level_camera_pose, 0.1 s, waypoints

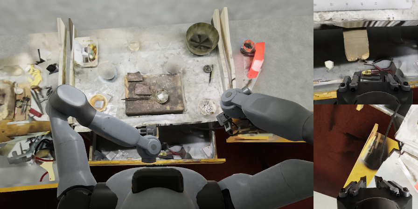R 412 961 286, 52 85 9, -41 16 90, 21. L 23 1213 214, 18 96 19, 98 -19 -1, 45. Camera 1150, 0 94 34, 100 0 0
R603740321552585509459516590021 L506803303518596519598481499045

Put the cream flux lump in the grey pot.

R603740322552585508459516590020 L481825304510597520599489503046
